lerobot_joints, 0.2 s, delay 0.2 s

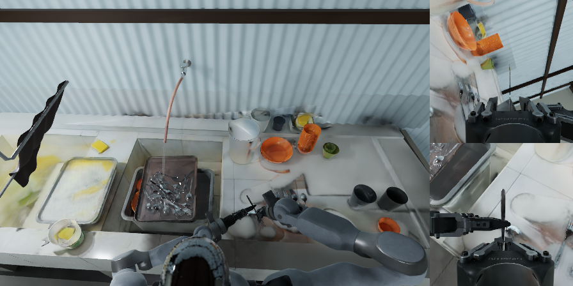R joints -106 -22 51 128 109 -35 18, 405 -238 192, 39 23 -89, 50 -87 -1, 4. L joints 43 -64 38 -98 -102 -7 2, 431 -224 198, 51 -86 -1, -31 -19 93, 41. Camera -76 -44 1296, 65 1 -76, -1 -100 -2
{"right_j1.pos": -106.0, "right_j2.pos": -22.0, "right_j3.pos": 50.8, "right_j4.pos": 127.6, "right_j5.pos": 109.2, "right_j6.pos": -34.9, "right_j7.pos": 17.9, "right_grip.pos": 4, "left_j1.pos": 43.1, "left_j2.pos": -63.8, "left_j3.pos": 38.3, "left_j4.pos": -98.5, "left_j5.pos": -101.9, "left_j6.pos": -7.0, "left_j7.pos": 2.0, "left_grip.pos": 40}

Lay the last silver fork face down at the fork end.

{"right_j1.pos": -105.9, "right_j2.pos": -22.0, "right_j3.pos": 50.7, "right_j4.pos": 127.6, "right_j5.pos": 109.2, "right_j6.pos": -34.9, "right_j7.pos": 17.9, "right_grip.pos": 0, "left_j1.pos": 43.1, "left_j2.pos": -63.8, "left_j3.pos": 38.3, "left_j4.pos": -98.5, "left_j5.pos": -101.9, "left_j6.pos": -7.0, "left_j7.pos": 2.0, "left_grip.pos": 0}
